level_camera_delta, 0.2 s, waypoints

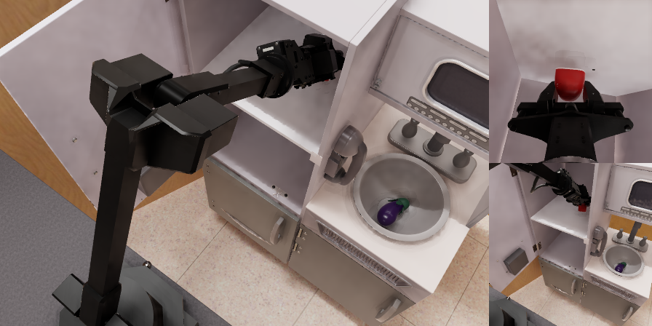R 125 545 481, 36 64 67, -92 13 37, 33. Camera 827, 0 88 47, 100 0 0

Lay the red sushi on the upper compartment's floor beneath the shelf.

R458495461495503501467
